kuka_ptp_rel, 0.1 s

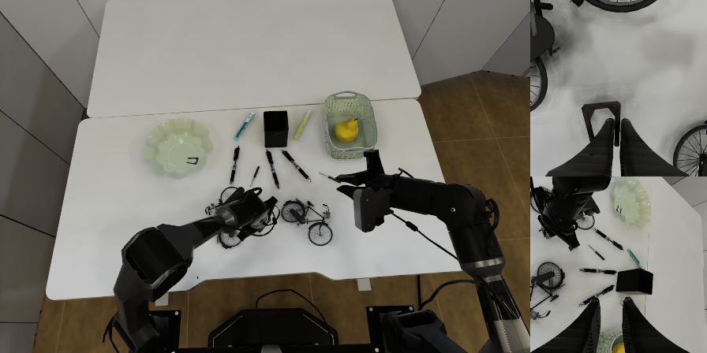R joints 9 68 -69 37 62 -111, 267 -142 344, 43 62 -65, 75 15 64, 14. L joints -47 114 -70 6 41 -98, 280 34 36, 13 -7 -99, 72 -67 15, 3. Camera 3 14 960, 42 0 -91, -1 -100 -1

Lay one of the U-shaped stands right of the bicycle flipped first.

R: GRIP(15.2)
L: PTP_REL {A1 0.06, A2 0.20, A3 0.16, A4 0.03, A5 -0.35, A6 0.01}
L: GRIP(0.0)
